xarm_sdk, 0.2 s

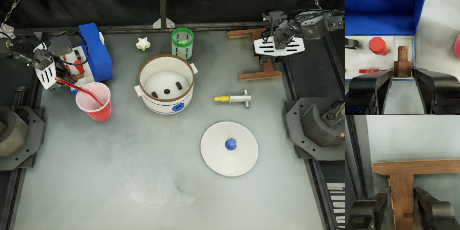R 242 -348 27, 21 2 -98, -4 100 1, 34. L 185 302 49, 19 -44 -88, -92 -39 0, 26. Camera -317 -14 778, 44 -1 -90, -3 -100 0
right.set_servo_cartesian([241.8, -348.1, 26.8, 179.7, 11.9, -177.5])
right.set_gripper_position(525)
left.set_servo_cartesian([184.6, 302.4, 48.6, 179.9, -28.4, -66.7])
left.set_gripper_position(413)

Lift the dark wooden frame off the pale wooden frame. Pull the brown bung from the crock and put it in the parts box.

right.set_servo_cartesian([241.9, -348.1, 26.8, 179.7, 11.9, -177.5])
right.set_gripper_position(0)
left.set_servo_cartesian([184.5, 300.7, 40.7, 180.0, -28.4, -66.8])
left.set_gripper_position(0)
